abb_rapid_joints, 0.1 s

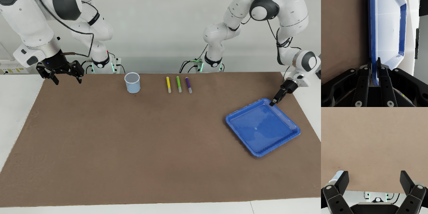R joints -3 0 5 -92 1 88 1, 535 -370 331, -7 2 -100, 4 -100 -2, 88. L joints 14 23 37 -125 -70 95 65, 444 657 29, 54 -69 -48, 19 -46 87, 12. Camera 1051 -32 875, -58 3 -81, 4 100 2
T_ROB_R: MoveAbsJ [-3.0,-0.4,5.1,-91.7,1.1,87.7,1.2], vmax, fine, tool0;
T_ROB_R: g_MoveTo 87.6;
T_ROB_L: MoveAbsJ [14.5,22.5,37.1,-125.3,-70.3,94.7,65.4], vmax, fine, tool0;
T_ROB_L: g_MoveTo 12.4;

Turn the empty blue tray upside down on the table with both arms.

T_ROB_L: MoveAbsJ [14.3,22.6,37.0,-125.1,-70.4,95.0,64.7], vmax, fine, tool0;
T_ROB_L: g_MoveTo 0.3;
